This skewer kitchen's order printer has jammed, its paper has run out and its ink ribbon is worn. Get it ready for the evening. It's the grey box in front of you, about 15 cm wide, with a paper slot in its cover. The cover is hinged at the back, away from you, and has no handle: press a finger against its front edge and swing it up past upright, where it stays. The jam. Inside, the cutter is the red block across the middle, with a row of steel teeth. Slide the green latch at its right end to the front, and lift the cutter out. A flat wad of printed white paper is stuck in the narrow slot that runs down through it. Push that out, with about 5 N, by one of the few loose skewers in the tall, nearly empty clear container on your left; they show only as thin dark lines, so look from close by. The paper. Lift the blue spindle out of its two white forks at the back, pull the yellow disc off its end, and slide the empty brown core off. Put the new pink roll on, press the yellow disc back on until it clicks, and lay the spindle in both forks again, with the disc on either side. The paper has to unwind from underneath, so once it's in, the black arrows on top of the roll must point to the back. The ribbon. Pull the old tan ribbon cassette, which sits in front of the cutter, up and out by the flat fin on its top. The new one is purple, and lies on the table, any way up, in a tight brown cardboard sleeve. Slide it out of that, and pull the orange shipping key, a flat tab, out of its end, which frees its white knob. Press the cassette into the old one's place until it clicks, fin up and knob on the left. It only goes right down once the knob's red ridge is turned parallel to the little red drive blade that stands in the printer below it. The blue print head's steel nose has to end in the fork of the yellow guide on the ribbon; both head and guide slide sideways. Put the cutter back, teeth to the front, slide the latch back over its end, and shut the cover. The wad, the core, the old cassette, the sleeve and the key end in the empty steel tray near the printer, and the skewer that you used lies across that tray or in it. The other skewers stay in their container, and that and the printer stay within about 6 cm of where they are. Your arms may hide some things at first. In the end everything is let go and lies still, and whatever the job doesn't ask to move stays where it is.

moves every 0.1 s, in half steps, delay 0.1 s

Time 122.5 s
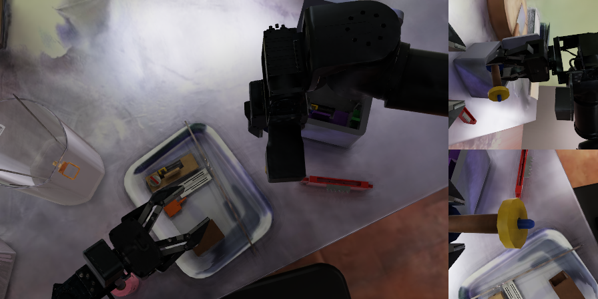C579 R521716300505599488400505500043e597649280 L490703270577518561562500422053e443681151

R480514471486534498490
R480514471487534500490
R480516471485534500490e495508496
R478516470485534500490e494506500
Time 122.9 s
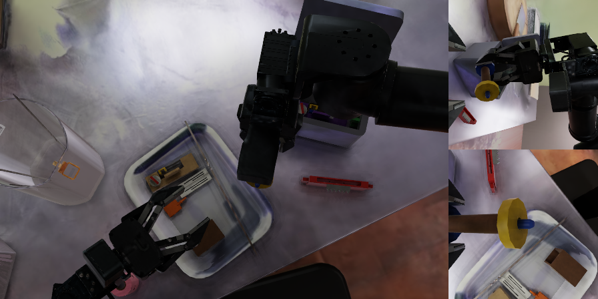C579 R517720294501597476405508529043e596653278 L490703270577518561562500422053e443681151

R481518475488534498490
R479518473488534498490
R479518473487530500490 L503506503
R480512477489526501490 L508510507
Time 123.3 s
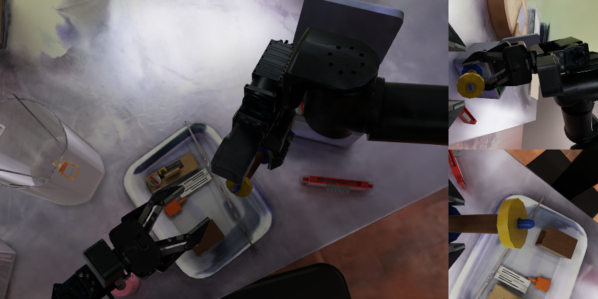C579 R514724290497595469413513548043e594656277 L490704270577518561562500422053e443681152

R485510483492522500490 L510508507
R489504488495510503490 L507504504
R490502491495508503490 L505504504
R492502493496512501490e497498503 L505504506
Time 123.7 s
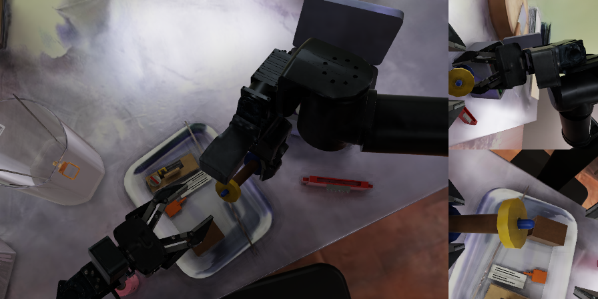C579 R512727287494593464420517558043e593659276 L491705270577518561562500422053e444682153

R490502493496512501490e497498503 L506504506
R492500493497508501490 L507504504
R491500495497508501490 L505504504
R492502493496508501490 L505504504
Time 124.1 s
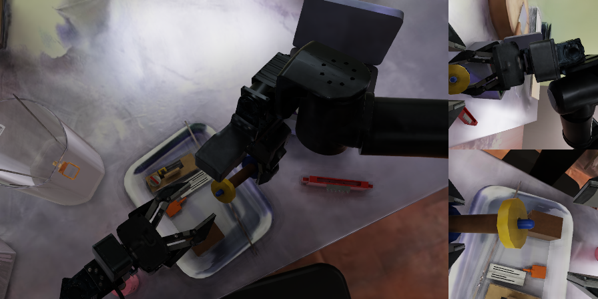C579 R511728285491592462425519564043e593659275 L492706271577518561562500422053e445683153

R491500495496508501490 L505502504
R492498498 L503500503
R494496500
R496496501
